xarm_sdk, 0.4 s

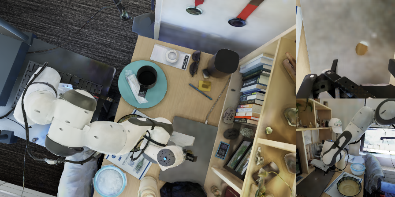R 693 -69 89, 34 1 -94, 94 4 34, 89. Camera 468 56 1367, -3 7 -100, 95 30 -1
arm.set_servo_cartesian([692.7, -69.1, 89.2, 160.2, 0.1, 92.3])
arm.set_gripper_position(850)

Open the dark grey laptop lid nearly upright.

arm.set_servo_cartesian([667.2, -70.0, 81.9, 160.1, 0.2, 92.4])
arm.set_gripper_position(846)
